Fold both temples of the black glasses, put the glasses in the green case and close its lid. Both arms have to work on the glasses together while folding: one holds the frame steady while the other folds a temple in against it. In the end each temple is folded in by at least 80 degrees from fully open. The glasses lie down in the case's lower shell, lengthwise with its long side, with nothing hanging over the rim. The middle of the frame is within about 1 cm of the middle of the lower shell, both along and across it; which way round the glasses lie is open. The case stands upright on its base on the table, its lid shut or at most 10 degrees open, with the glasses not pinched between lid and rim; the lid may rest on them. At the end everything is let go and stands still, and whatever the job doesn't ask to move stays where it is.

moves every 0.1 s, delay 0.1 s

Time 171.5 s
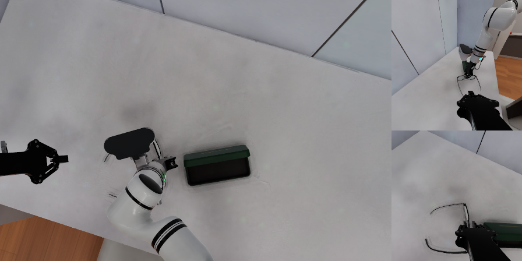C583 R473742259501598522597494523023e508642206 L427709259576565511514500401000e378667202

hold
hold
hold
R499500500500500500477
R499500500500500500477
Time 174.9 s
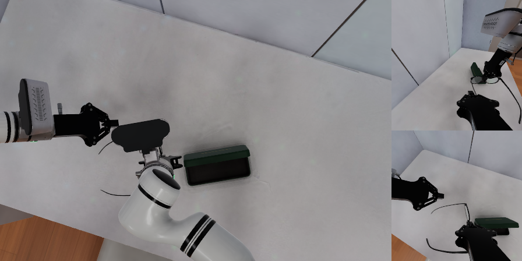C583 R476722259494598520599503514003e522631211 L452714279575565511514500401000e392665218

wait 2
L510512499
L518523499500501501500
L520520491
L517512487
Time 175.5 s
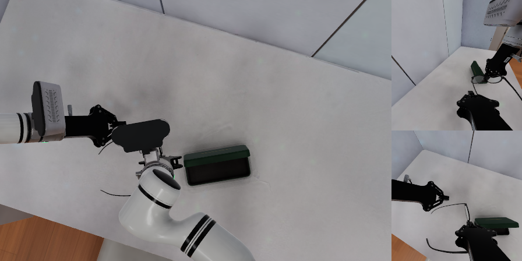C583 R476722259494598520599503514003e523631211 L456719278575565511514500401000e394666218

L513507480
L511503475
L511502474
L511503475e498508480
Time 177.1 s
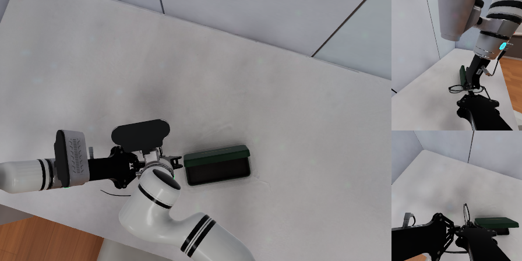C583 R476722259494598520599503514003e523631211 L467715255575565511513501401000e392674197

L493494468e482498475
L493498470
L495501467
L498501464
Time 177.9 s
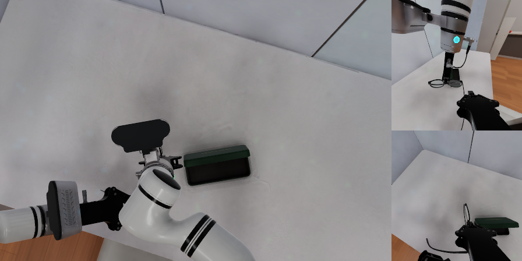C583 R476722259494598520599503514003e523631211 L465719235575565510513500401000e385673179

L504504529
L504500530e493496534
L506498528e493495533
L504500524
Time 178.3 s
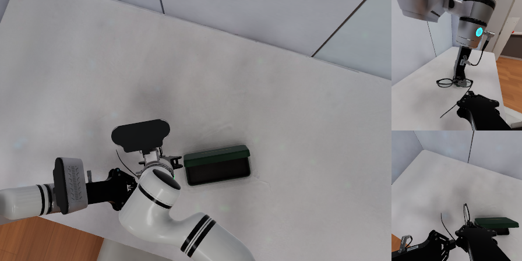C583 R476722259494598520599503514003e523631211 L466721244575565510514499401000e384673187

L505499518
L502499511
L503499508
L503500510
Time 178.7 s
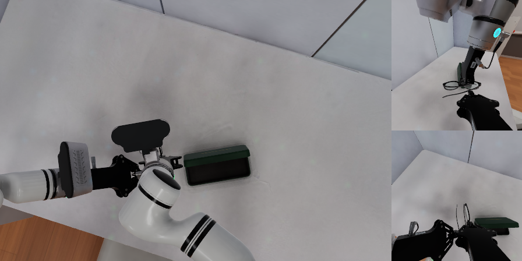C583 R476722259494598520599503514003e523631211 L468721252575565510513500401000e384672195

L504499510
L503499508e498496511
L502499507e497496510
L501500505
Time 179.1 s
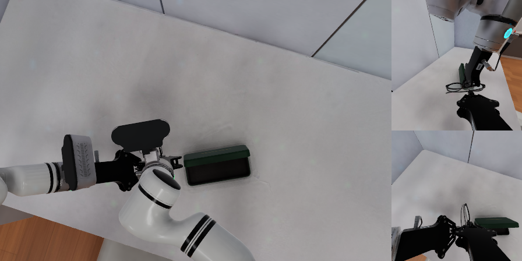C583 R476722259494598520599503514003e523631211 L470721255575565510513500401000e385671199

L503500504
L504500503
L505500503
L504501501
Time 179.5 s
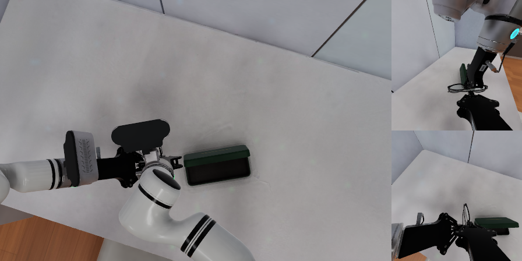C583 R476722259494598520599503514003e523631211 L470721257575565510514500401000e385670200

L502500500
hold
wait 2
L483492498
L465485496
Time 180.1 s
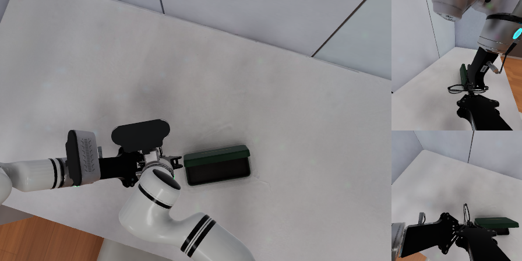C583 R476722259494598520599503514003e523631211 L471721257575565510513500401000e385671201

R502499498502504507498 L453483498
R505499496504508514498 L454483496
R512500497505510515498 L455483496
R513500497505510515498 L455483496
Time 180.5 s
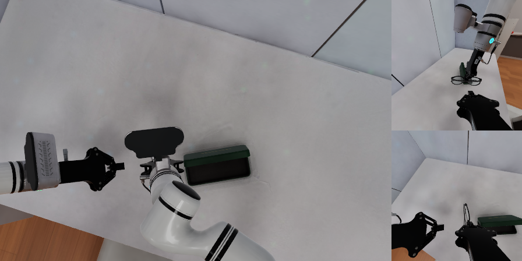C583 R475721258484596524599514509003e531633209 L456714255575565510513500401000e376667197

R510500496505509515498 L454482496
R511500496504510515498 L455482495
R510500495504510515498 L473491497
R510500496505510516498 L491498499
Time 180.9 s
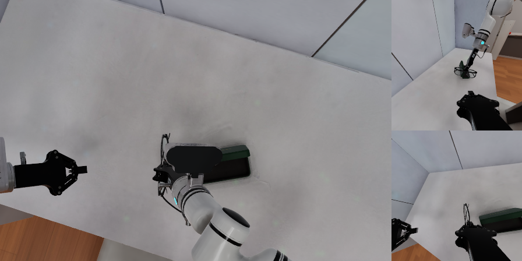C583 R479721256466587535592538496003e550642197 L437706253575565510513500401000e366660194

R509500496505510516498
R510500495504511515498
R509500495505510515498e513526452
R508500495505510516498e508524451
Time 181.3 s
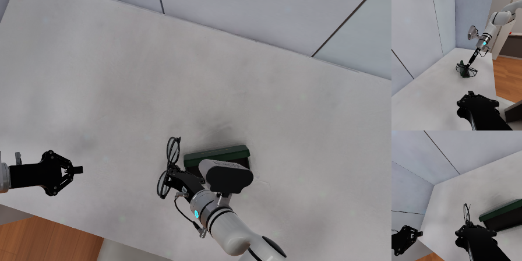C583 R482720254453575547580559487003e560650180 L436706253575565510514500401000e366659193

R507501493503511516498
R507499493503510515498
R507500493504509513498
R509501495503510512498
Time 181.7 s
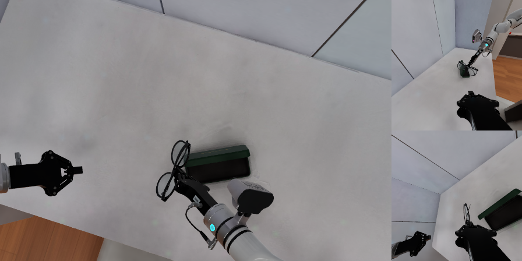C583 R485719252445560559563576482003e563657163 L436706253575565510513500401000e365659193

R508501494503510511498
R508501495503509511498
R508501494502509510498
R511500496503509509498
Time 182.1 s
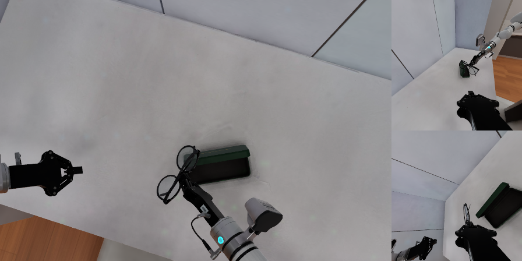C583 R488719250445548569547586478003e563659153 L436706253575565510513500401000e365659193

R511501493503512510498
R516502493503515511498
R517503490502518510498e482512466
R520504488501519508498
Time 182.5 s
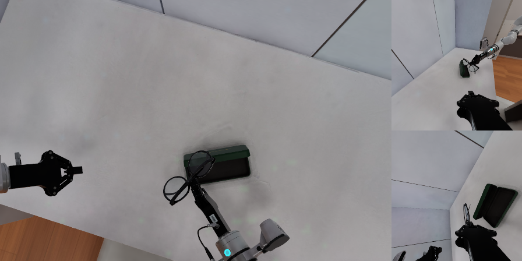C583 R494720247453537580530592475003e559661143 L436706253575565510513500401000e365659193

R520504489498520506498
R521506489496519501498e435517441
R517507490495518502498e423514450
R515509491495516499498
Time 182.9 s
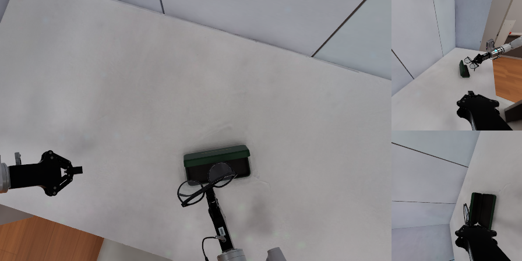C583 R502721244472536589519593468003e545667126 L436706253575565510514500401000e365659193

R515512495496517497498
R516517498496519499498
R511526505496517500498
R507530511496515500498e480510523
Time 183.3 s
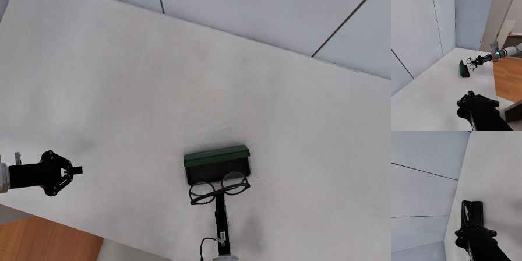C583 R509727240495543590514590458003e515669117 L436706253575565510514500401000e365659193

R502517509498508500498
R502509504498505502498e505505508
R499502502499502503498
R498498502
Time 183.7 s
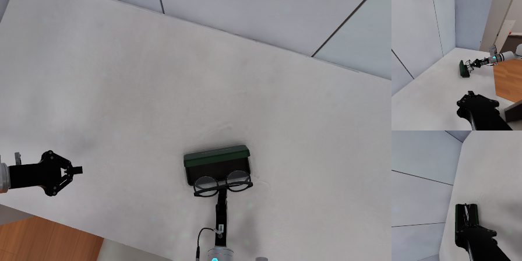C583 R511735243507546589510588454003e510671122 L436706253575565510514500401000e365659193

R498499502
hold
hold
hold
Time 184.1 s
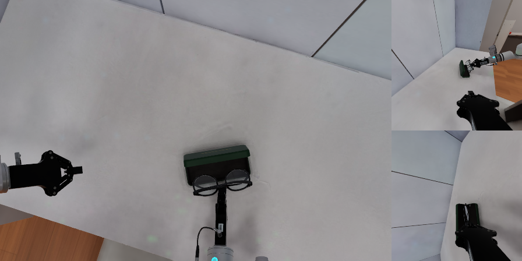C583 R511735243507546589508588454003e511672123 L436706253575565510514500401000e365659193

hold
R498507510
R497512517
R496507515
R497506512
R497509511e519506519
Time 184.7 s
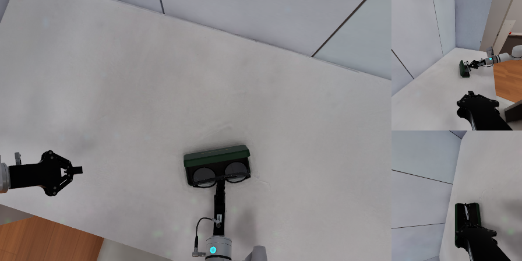C583 R510739248507546589508588454003e516674129 L436706253575565510514500401000e365659193

R497507510e519505519
R499504506
R500505503
R499506503
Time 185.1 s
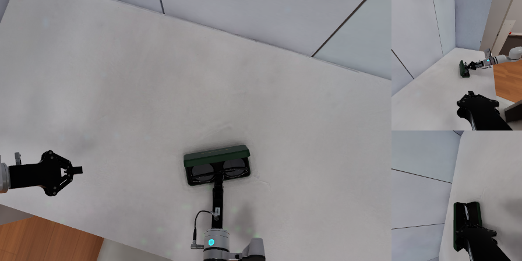C583 R509741251507546589508588454003e520676134 L436706253575565510514500401000e365659193

R499506503e515502513
R499504502e516501513
R502504502
R502506501
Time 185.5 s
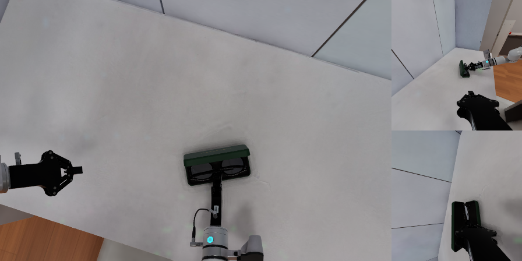C583 R509743252506546589508588454003e525677138 L436706253575565510514500401000e365659193

R500505500
Re508500508
Re507500506
hold
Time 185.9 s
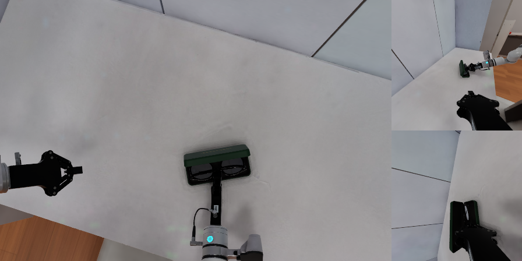C583 R509745252506546589508588454003e527677141 L436706253575565510514500401000e365659193

hold
hold
hold
R500500500500500500514
R500499501500500500508
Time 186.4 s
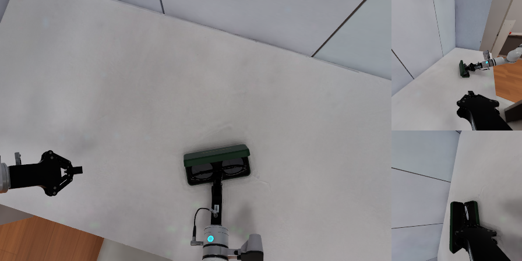C583 R509745252506546589508588454004e527677141 L436706253575565510514500401000e365659193

R501497496
R501495492
R502495487498500500500e511497492
R502493487496500499500e513496491
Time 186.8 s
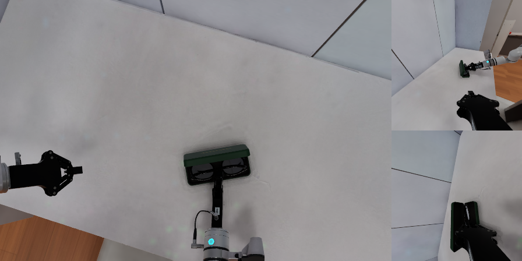C583 R509743250506546589509588454011e528676139 L436706253575565510514500401000e365659193

R503492491486501498500
R501491494476502497500
R495492496474502501500e519500543
R488496496474499501500e517499556
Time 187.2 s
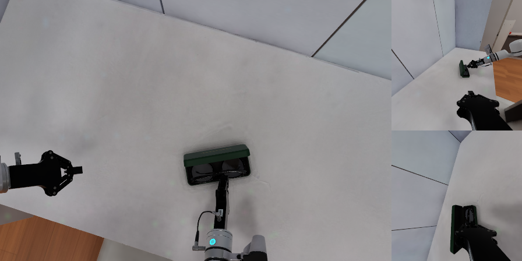C583 R512740248512562577513576437011e532675142 L436706253575565510514500401000e365659193

R490497500476499499500
R492496502478500498500
R488495502478499498500
R490495502477499497500e489478568
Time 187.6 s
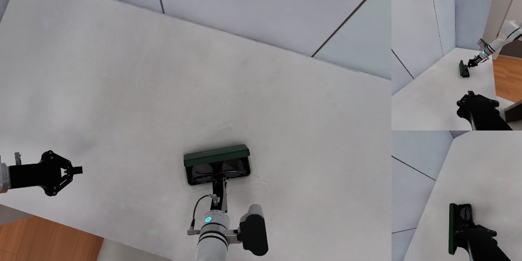C583 R511739247514585550514549414011e534674164 L436706253575565510514500401000e365659193

R490495502487499499500e497482544
R495494505
hold
hold
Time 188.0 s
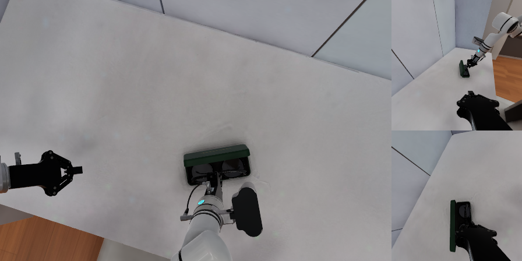C583 R508738247515592536516534407011e531669179 L436706253575565510514500401000e365659193

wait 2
R500505504500500500508
R501510508500500500508
R499509508500500500505
R497507507e507490514
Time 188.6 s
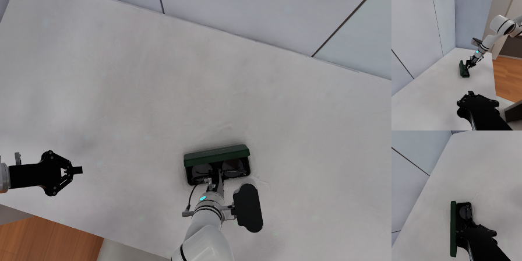C583 R509741249516592536515534407018e531669180 L436706253575565510514500401000e365659193

R497505505e511488516
R503504505
R503505504
R500506502
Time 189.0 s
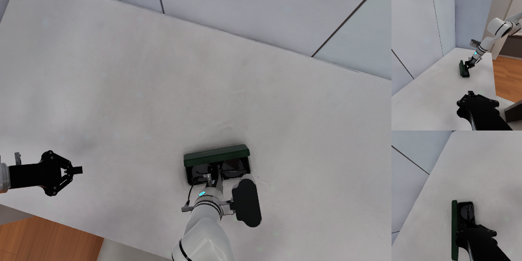C583 R509743251516592536515534407018e533666184 L436706253575565510514500401000e365659193

R499506502e505492510
R499504502e507490512
R502500503
hold
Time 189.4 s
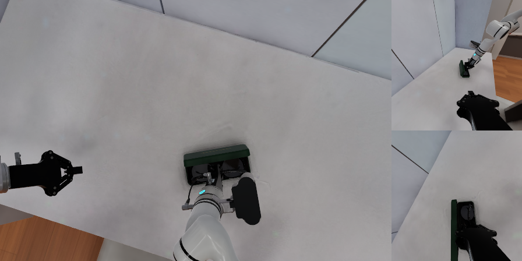C583 R509745252515592536515534407018e535664186 L436706253575565510514500401000e365659193

hold
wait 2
R499500500499500500495
R499500500499500500495
R500500500500500500494
